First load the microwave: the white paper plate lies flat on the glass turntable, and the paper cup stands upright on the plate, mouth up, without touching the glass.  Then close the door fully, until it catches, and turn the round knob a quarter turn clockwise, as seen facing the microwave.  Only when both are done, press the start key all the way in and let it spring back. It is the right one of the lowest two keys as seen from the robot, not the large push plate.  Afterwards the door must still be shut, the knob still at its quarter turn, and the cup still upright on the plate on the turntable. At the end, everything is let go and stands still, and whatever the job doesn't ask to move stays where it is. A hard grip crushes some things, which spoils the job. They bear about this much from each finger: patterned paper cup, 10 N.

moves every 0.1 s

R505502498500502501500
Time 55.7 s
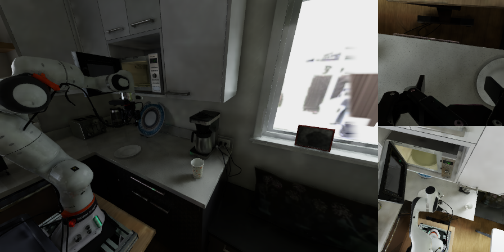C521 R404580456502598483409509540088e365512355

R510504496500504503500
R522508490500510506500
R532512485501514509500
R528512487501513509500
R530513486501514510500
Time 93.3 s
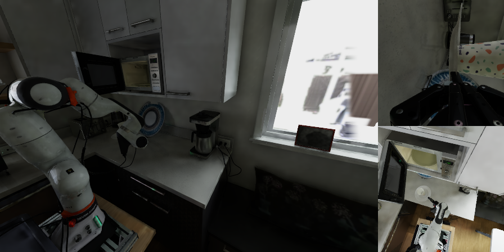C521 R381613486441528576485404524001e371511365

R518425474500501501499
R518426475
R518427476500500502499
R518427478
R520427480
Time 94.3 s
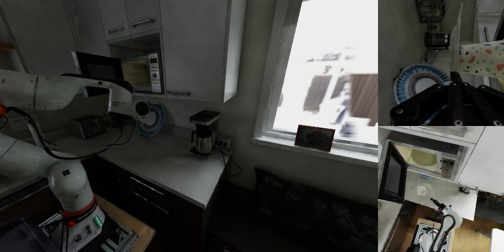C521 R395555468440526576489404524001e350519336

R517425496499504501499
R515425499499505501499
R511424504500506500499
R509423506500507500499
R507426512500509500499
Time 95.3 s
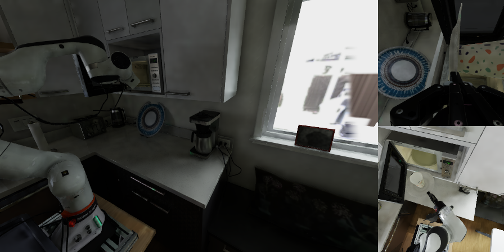C521 R395507474456527586494404527001e344521334

R504488561501508501499
R506492563502508502499
R508493564502508502499
R508493565502508502499
R508493552502506502499
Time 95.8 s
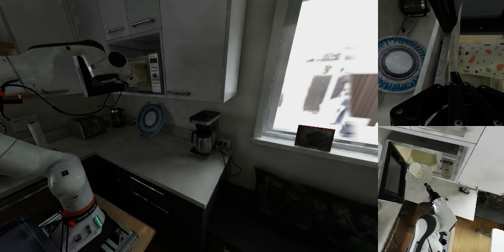C521 R393506491466528589496404529001e345518341

R510493552502507502499
R513493554503508502499
R514493560503510502499
R511494551503507503499
R513495552502507503499
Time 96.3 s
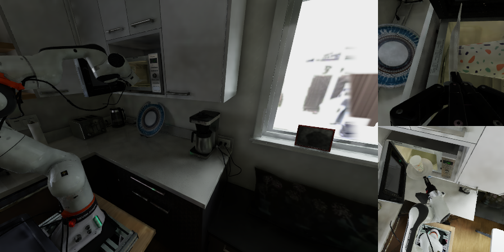C521 R394506504474528592498404529001e348516348

R517494554503509503499
R520494559503510502499
R521496563502510502499
R522498564501510502499
R524498561501509502499
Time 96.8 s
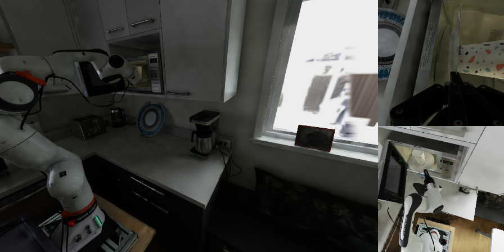C521 R398505522487528595501404528001e354513359

R525497561502509503499
R526497561502509503499
R525497557502508503499
R525496557503507503499
R525496554503507503499
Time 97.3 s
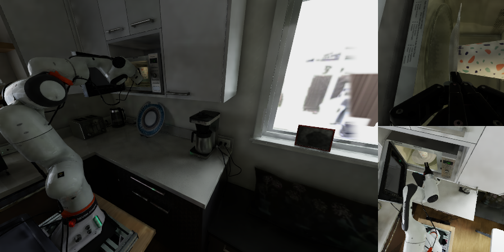C521 R404505538499529596504404529001e364512372

R522496545503505504499
R519496538504504504499
R517496531504503504499
R514503523498502504499
R511509517492501504499
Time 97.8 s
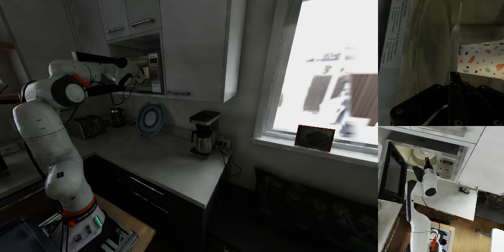C521 R407505547504530595505405530001e372513380

R509510513493500504499
R508511510492499504499
R508512508492499504499
R509513508492499504499
R509512508492499504499
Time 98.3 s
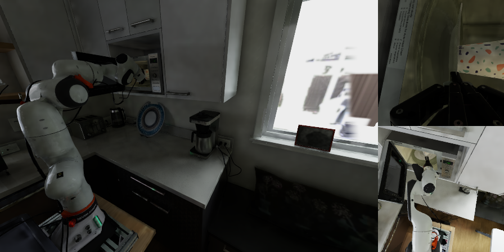C521 R407508548504539592506408539001e374514381

R509515508491499503499
R509518508491499503499
R509520508492499504499
R509521508493499504499
R508522508494498504499
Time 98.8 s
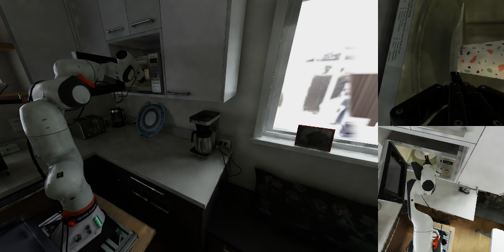C521 R407507548505544590507410544001e376514382

R508522508495498503499
R508522508496498503499
R508522508496498503499
R506520508496498503498
R504516507497498502498
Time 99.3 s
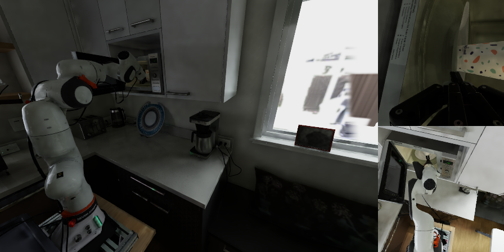C521 R409510549504546589508412546003e377514383

R503512505
R501509504
R500506503
R499504502
R499502501
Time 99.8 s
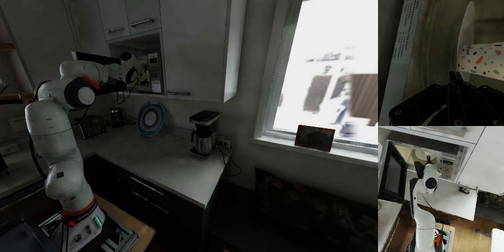C521 R410512550503548588510412547004e379515385

hold
hold
hold
hold
R498499500500500500514
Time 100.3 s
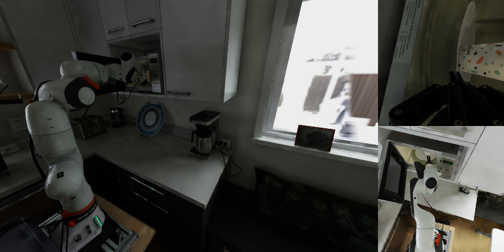C521 R410513550502548588509413548004e379515385

R498499499500500500510
R498497488500500500509
R501488477
R501481464503502500500
R501475452502503499500
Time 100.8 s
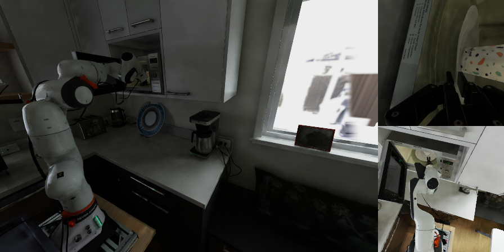C521 R409513547499549587509413549014e376514382

R501476455502503498500
R500467450504504498500
R500459446507504498500
R501450441510504498500
R500444437512504498500
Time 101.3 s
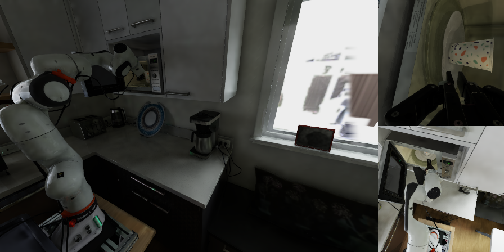C521 R409502534499545589509411545014e367512373

R499459451510503498500
R498476467506503499500
R499492482503503499500
R501498492502502500500
R502498495503502500500
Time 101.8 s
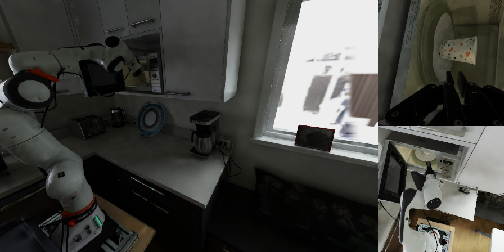C521 R408493523501540592508409540014e360512365

R502496495503502500500
R502494495503502499500
R501494496503502499500
R500496497
R500498498
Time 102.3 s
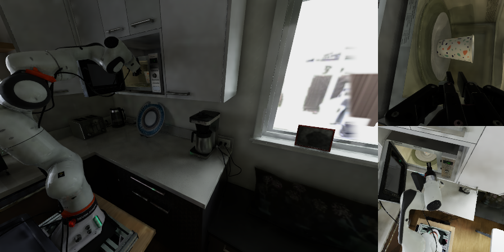C521 R408492522502538593509408537014e359512364

hold
hold
R501500502
R501500502
R501500502
R501500502
R501500502
R501500502
R501500502
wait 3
R499498501
R499498501
R499498501
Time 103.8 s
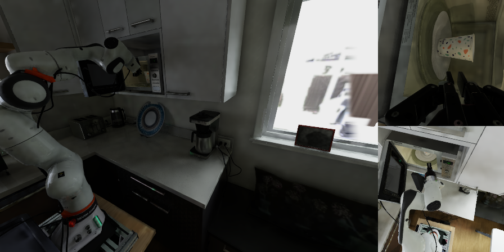C521 R409492521503537593508408537014e358512363

R494497495500499497536
R489497489499499494536
R479497477499498490533
R471498467498498487523
R466502459498498485513
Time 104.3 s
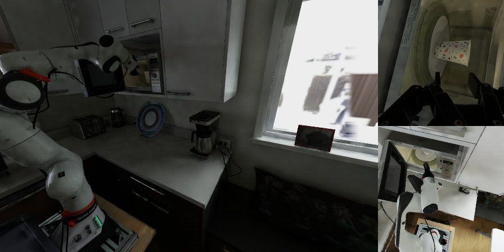C521 R404489518503536593498407536048e355513360

R465505452497498483500
R466507449497498483500
R468509448497498482500
R477511457496499486500
R478512457496499486500
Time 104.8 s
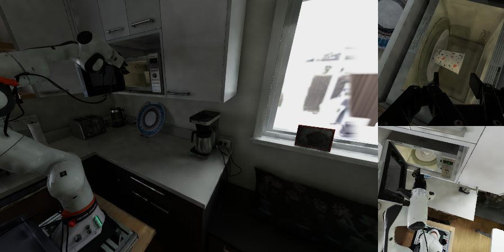C521 R391487505507534594478409535050e343517348

R477512457496499485500
R474511454495499484500
R479511460495499487500
R478510458496499486500
R477510456496499485500
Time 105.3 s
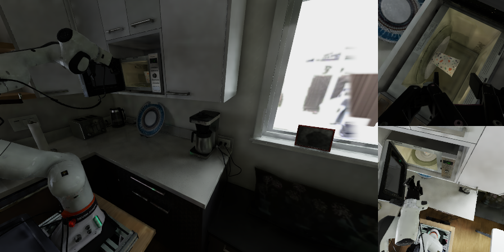C521 R381487493510534594462415535050e336523338

R475510454495498483500
R480511460496499487500
R479510459496499486500
R479511458496499485500
R476510455495499483500
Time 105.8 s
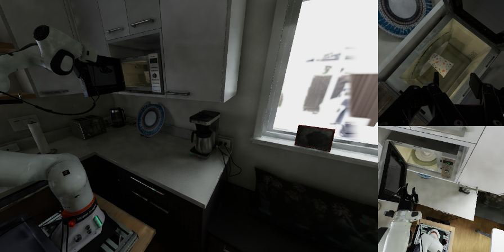C521 R371486482513532594445424534050e330531328

R481510461496499487500
R481509459496499486500
R481510458496499485500
R478509455496499484500
R483509462497499487500
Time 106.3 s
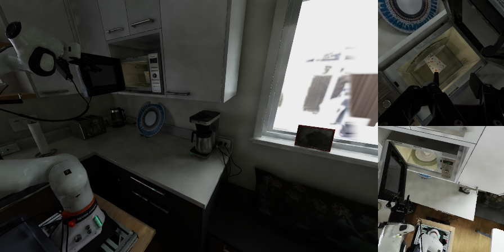C521 R361485470516531594431435533050e326540319

R481509461497500486500
R480510460496500485500
R477509458496500483500
R483509466496500487500
R478510472496502487500
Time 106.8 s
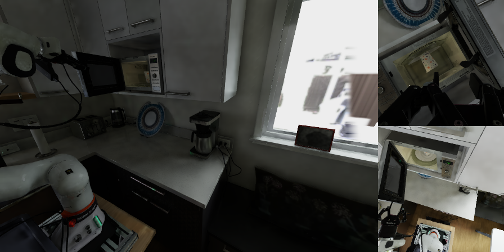C521 R351485458519529594420449531050e323549312

R473510477495504485500
R471509481495505485500
R466507487494508485500
R465504493494510486500
R464502499495513487500
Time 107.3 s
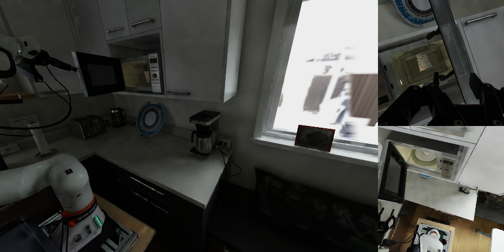C521 R335487454526529592413466535050e319555311

R478500500497512491500
R481499507496514491500
R480498512495516491500
R479497514495516491500
R482496524494517489500
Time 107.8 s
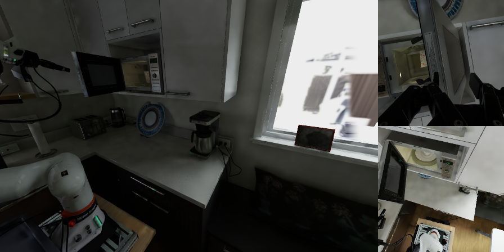C521 R323489459541529586414482547050e311557321

R488495533493519488500
R496493531494516491500
R506491535493515490500
R515490536491515490500
R515491528492512492500
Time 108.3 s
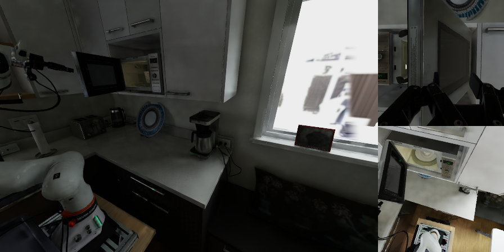C521 R321490473559529576421500562050e304554337

R525491522491508489500
R535492516489504487500
R545494505487499486500
R549495499487495486500
R550498494488493487500
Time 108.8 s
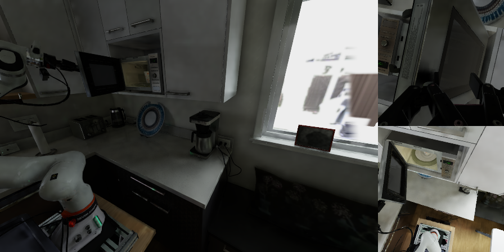C521 R331488479565528571424519562050e304550343

R552502491488492487500
R552504490488491486500
R549505491489491487500
R550506493489491486500
R551507496488491485500
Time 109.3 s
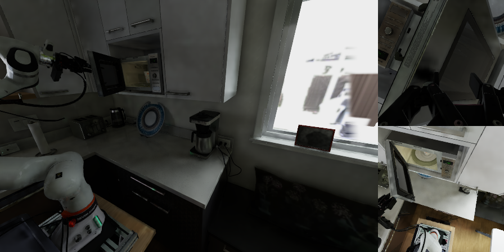C521 R350488478561528574423541548050e312544335

R546506497489492486500
R547507500489492485500
R548506503489491483500
R542506503490492485500
R543507506490492485500
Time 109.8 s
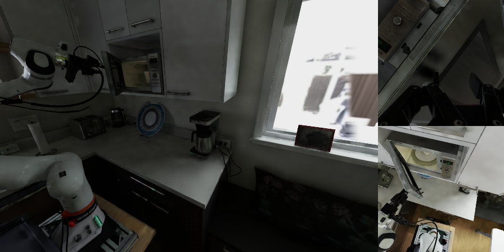C521 R365489479558526577427558535050e318539331

R544506508490492483500
R539506508491493485500
R541507511490493484500
R542506513490493483500
R537506513491493484500
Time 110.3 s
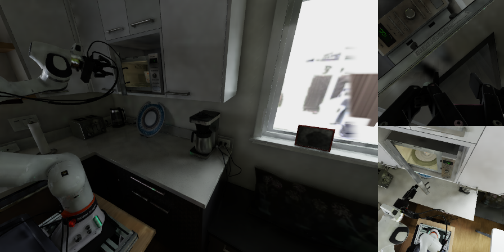C521 R380490483556524579437575522050e325533331

R539506516491493484500
R539506519490493483500
R536506519491494484500
R536506522491494483500
R537506525491494482500
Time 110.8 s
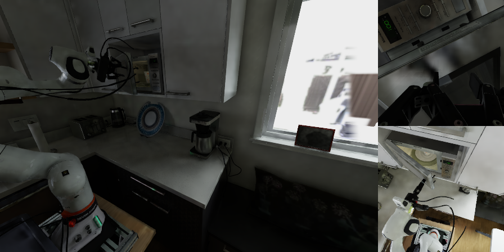C521 R395492491555521581455589508050e334525336

R533506523492495483500
R534505526492496482500
R536503528492496481500
R534501527492497482500
R535499530492497482500
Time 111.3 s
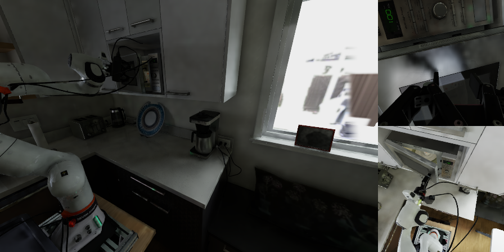C521 R407495500554517582474597497050e341519344

R534498531493497483500
R530498529494498484500
R526498527495498488500
R521497525496499491500
R517496521498499493500
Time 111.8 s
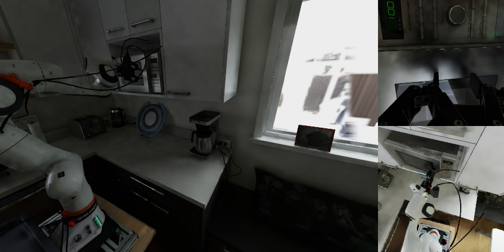C521 R417496510554514583489599490050e347515354

R513495518499500495500
R511495515499500496500
R509496513
R510496514
R511496516
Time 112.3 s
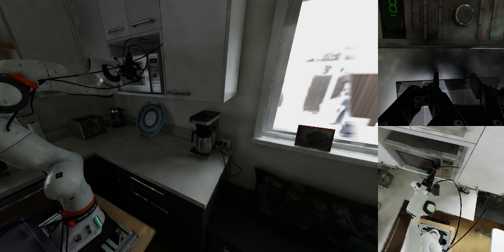C521 R419495512554513583493599489050e348515357

R512497518
R513497520
R512497519
R510497516
R508497512
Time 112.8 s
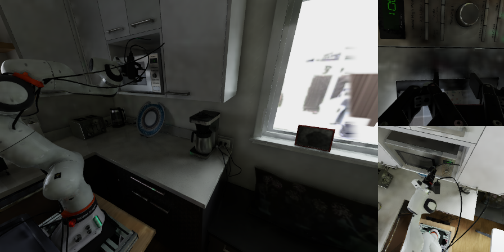C521 R420495515555513583493599488050e349514360

R506497510
R506497510
R506497510
R506497510
R506497510
R505498495
R505500480502499500500
R504500477
R513506470503498498500
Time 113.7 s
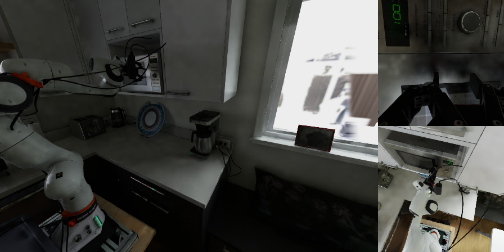C521 R422494512553511584493599491050e351514358

R521510466504497496500
R527512464505497496500
R529514469505497496500
R525514476504497496500
R519512483502497497500
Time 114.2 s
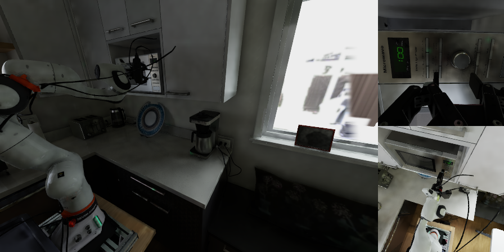C521 R433495503551503586497600498050e352514355

R515511488501497497500
R508509493500498498500
R505508500
R502507505
R503505506
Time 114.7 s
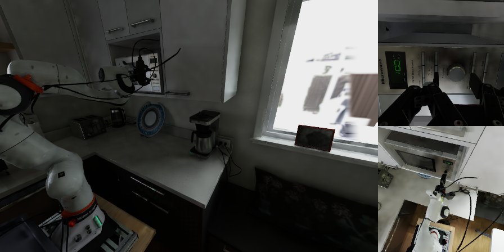C521 R438497501550500587499600500050e355513355

R505504507
R506502509
R507501510
R506500509
R504500507
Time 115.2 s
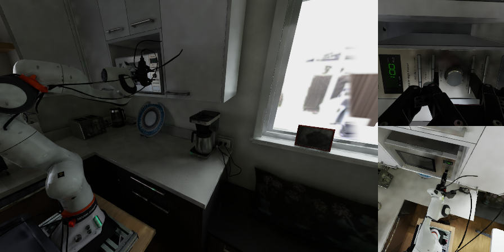C521 R439498502549501587499600500050e357513357

R502499505
R501499503
R500499502
hold
hold
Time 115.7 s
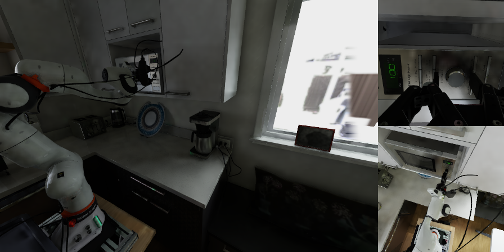C521 R440498503549501587499600500050e357513358

hold
hold
hold
hold
hold
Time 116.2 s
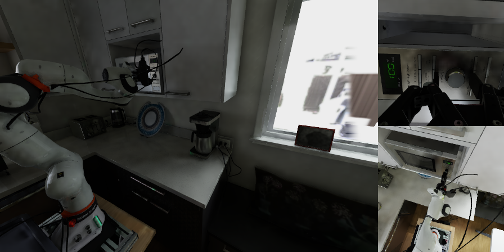C521 R440498504549501587500600499050e358512358

hold
R500501500501500500460
R500501500501500500460
R500501500501500501460
R500501499501500501464
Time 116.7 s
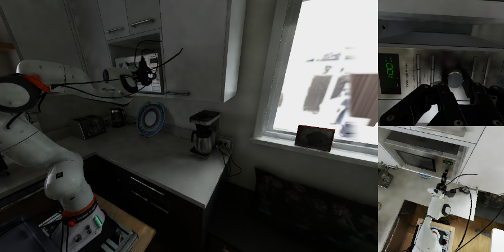C521 R440498504549501587501600499028e357512359

R500498499501500501472
R500498499501500501472
R500498499501500501472
hold
hold
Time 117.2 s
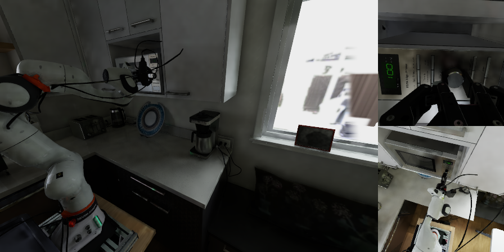C521 R440498504549501587500600499028e357512359

hold
hold
R499498499512500520490
R500499499523500539490
R500499499532500554490
R499499499535500560490
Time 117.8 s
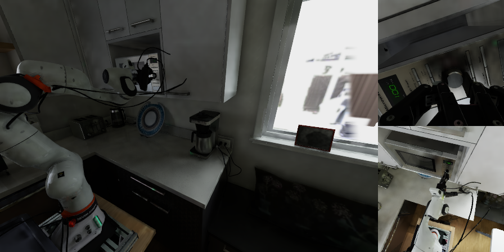C521 R440498504549500587469594517028e357512358

R499499499537499563490
R499499499537499564490
R499499499538499564490
R499499499537500564490
R499499499526500545490
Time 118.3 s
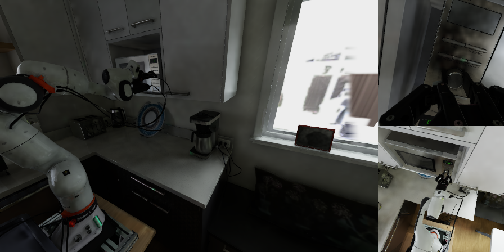C521 R440498504549500587415523548028e359512357

R499498499515500525490
R499498499507500511490
R499498499503499504490
hold
hold
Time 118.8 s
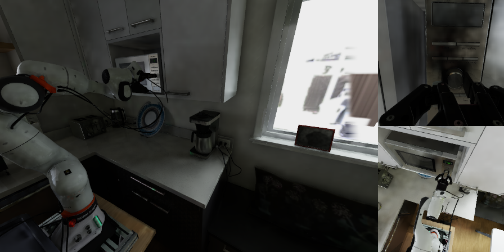C521 R440498504549501587413498549028e360512356

hold
hold
hold
hold
hold
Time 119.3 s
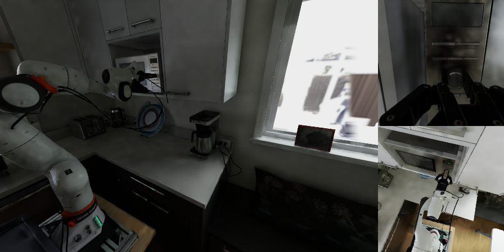C521 R440498504548501587413497548028e361512356

hold
R499499499500500499540
R499499499500500499540
R496503499500499499540
R493515501497497500540
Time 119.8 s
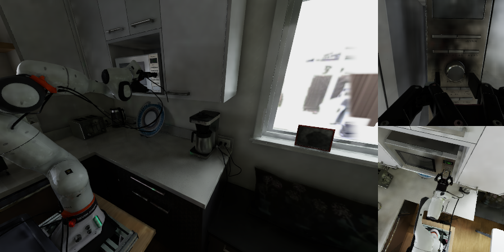C521 R440496503549497587413498549047e361512356

R488527503496495500540
R485534504496494499531
R484538504496494499522
R487534504496495500512
R489530506496496500500
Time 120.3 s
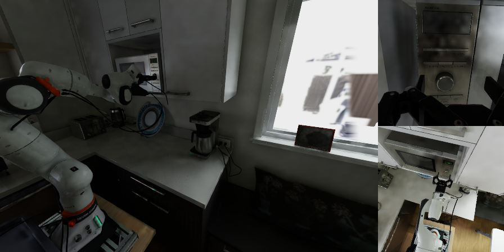C521 R436502503543497590410499543088e365512353

R492526508496497501500
R493524510496498501500
R494523511497498501500
R494523512497498501500
R494523513497498501500
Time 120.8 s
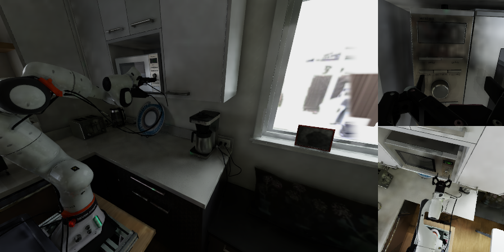C521 R435504505542497591409500542088e366512354

R493523513497498501500
R494521511497499501500
R494518509497499501500
R496516506497499501500
R499515504497500502500
